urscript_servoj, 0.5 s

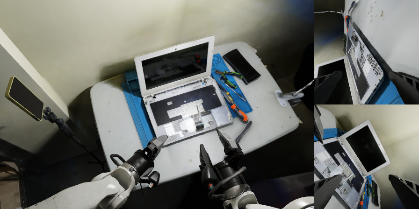R joints -144 -34 64 -138 -20 34 -49, 258 -204 182, 96 -1 -27, 23 -50 84, 82. L joints 47 -46 13 -104 41 18 5, 322 -68 56, 46 -76 -46, -24 39 -89, 82. Camera 116 6 860, 40 -12 -91, -28 -96 0
servoj([-2.5143, -0.5891, 1.1100, -2.4056, -0.3469, 0.5957, -0.8492]) # right
rq_move(0) # right
servoj([0.8250, -0.8113, 0.2252, -1.8089, 0.7206, 0.3179, 0.0857]) # left
rq_move(0) # left

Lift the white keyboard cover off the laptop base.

servoj([0.8383, -0.8350, 0.2245, -1.7607, 0.7149, 0.3025, 0.1098]) # left
